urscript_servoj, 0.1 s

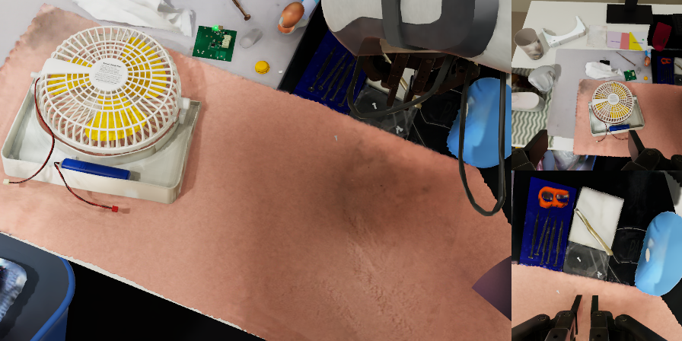R joints 40 26 -13 -112 9 137 15, 548 -17 90, 0 0 -100, 10 -100 0, 13. L joints 4 -66 6 -161 2 125 7, 348 363 398, 50 0 -87, 1 -100 0, 88. Camera -3 2 860, 47 11 -88, 31 -95 4
servoj([0.7006, 0.4588, -0.2349, -1.9577, 0.1634, 2.3837, 0.2693]) # right
rq_move(216) # right
servoj([0.0734, -1.1439, 0.1123, -2.8162, 0.0407, 2.1766, 0.1258]) # left
rq_move(0) # left

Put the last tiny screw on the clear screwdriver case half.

servoj([0.6962, 0.4755, -0.2133, -1.9519, 0.1544, 2.3965, 0.2161]) # right
rq_move(202) # right
